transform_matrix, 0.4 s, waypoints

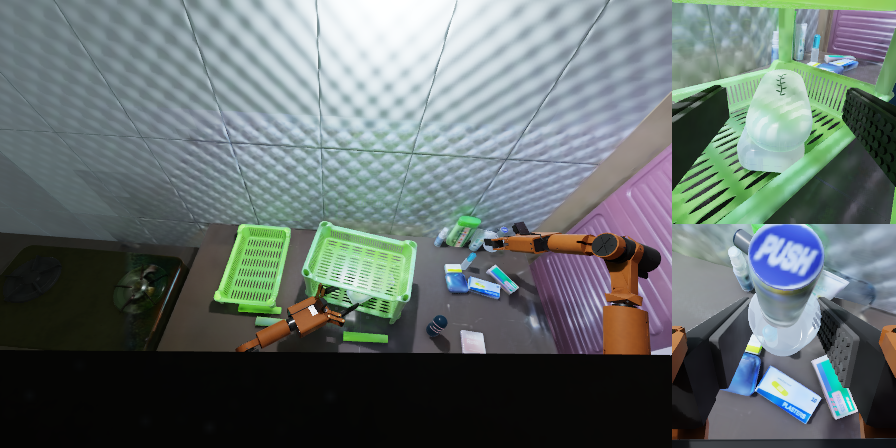R 537 -485 198, 56 13 -82, 22 -98 0, 40. L 401 -45 102, 52 -84 -18, -85 -53 2, 71. Base. Camera 57 0 944, 59 0 -81, 1 -100 0
right matrix: 0.798 0.221 0.561 0.537 0.179 -0.975 0.131 -0.485 0.576 -0.004 -0.818 0.198; gripper: 0.040
left matrix: 0.107 -0.850 0.516 0.401 -0.142 -0.527 -0.838 -0.045 0.984 0.016 -0.177 0.102; gripper: 0.071
base: 0.000 0.000 0.000

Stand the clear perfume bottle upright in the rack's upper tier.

right matrix: 0.802 0.214 0.557 0.500 0.173 -0.977 0.126 -0.394 0.571 -0.005 -0.821 0.291; gripper: 0.033
left matrix: 0.101 -0.930 0.354 0.318 -0.258 -0.368 -0.893 0.002 0.961 -0.001 -0.277 0.122; gripper: 0.073
